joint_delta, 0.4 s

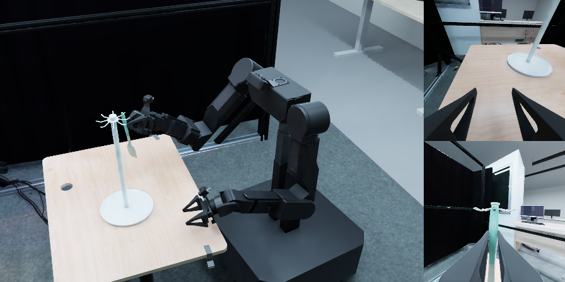R joints -40 10 16 -95 -25 6 17, 700 -92 361, 81 44 39, 46 -89 5, 15. L joints 5 -6 -2 107 13 -10 -37, 593 161 74, 92 -27 -27, -27 -96 4, 64. Torso joints 180. Base. Camera 1081 1248 1219, -39 -73 -56, -88 48 0

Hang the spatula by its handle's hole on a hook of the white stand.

R502491502545520517399485 L567488459417542422553501 B500500500
